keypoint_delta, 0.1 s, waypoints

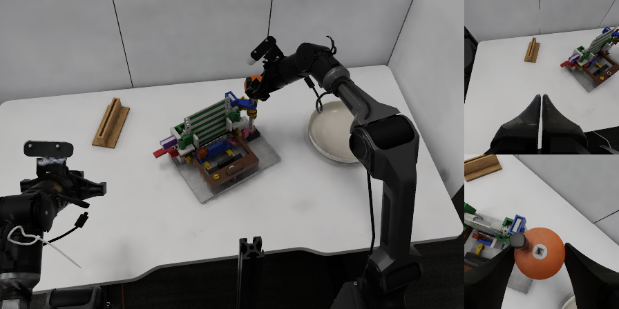R 67 842 794, -49 78 39, 61 -1 79, 62. L -289 744 461, 3 70 72, 100 0 -4, 0. Camera 1039, 0 82 57, 100 0 0

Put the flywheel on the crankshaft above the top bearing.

R496509486518498524465499463 L500499499500500501500500501
